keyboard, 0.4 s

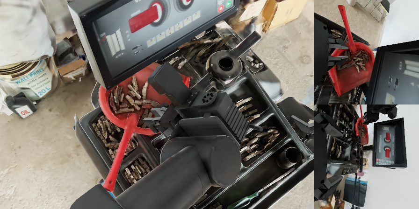R 339 657 324, -68 26 68, 71 -1 71, 107. L 4 673 284, -57 76 32, 55 6 84, 24. Camera 809, 1 90 43, 100 -1 0

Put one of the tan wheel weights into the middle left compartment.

L> d3 f22 w48 i1 q20 l4
